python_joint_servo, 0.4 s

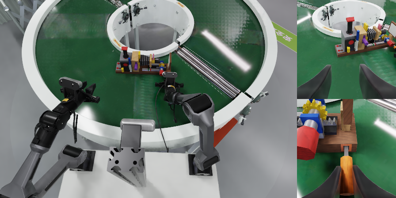R joints 30 120 -57 49 -31 -28, 473 -142 21, 85 0 -53, 0 -100 0, 16. L joints -15 41 -42 -1 28 1, 253 225 279, 89 -25 -39, -27 -96 1, 37. Camera -145 -39 921, 47 1 -88, 4 -100 1
right.servo_j([0.515, 2.090, -0.991, 0.863, -0.542, -0.495])
right.gripper.move(0.016)
left.servo_j([-0.265, 0.723, -0.728, -0.023, 0.493, 0.016])
left.gripper.move(0.037)

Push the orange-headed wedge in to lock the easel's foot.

right.servo_j([0.501, 2.106, -1.039, 0.900, -0.513, -0.544])
right.gripper.move(0.014)
left.gripper.move(0.038)
